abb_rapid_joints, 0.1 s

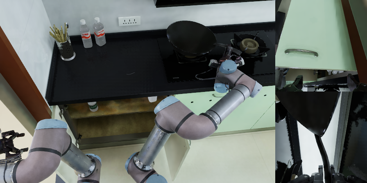R joints 34 -62 63 -9 60 -83, 693 -714 155, 90 -42 11, -12 1 99, 16. L joints -6 -102 -88 -139 66 167, 275 469 0, 33 -82 -47, 93 37 0, 87. Camera -262 -51 1083, 59 -7 -80, -11 -99 0
T_ROB_R: MoveAbsJ [34.4,-62.0,63.3,-9.0,59.5,-83.1], vmax, fine, tool0;
T_ROB_R: g_MoveTo 16.3;
T_ROB_L: MoveAbsJ [-6.0,-101.7,-87.9,-139.0,65.5,166.7], vmax, fine, tool0;
T_ROB_L: g_MoveTo 86.9;

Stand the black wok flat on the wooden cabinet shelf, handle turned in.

T_ROB_R: MoveAbsJ [34.6,-62.7,64.4,-10.0,60.3,-82.9], vmax, fine, tool0;
T_ROB_R: g_MoveTo 0.0;
T_ROB_L: g_MoveTo 87.6;
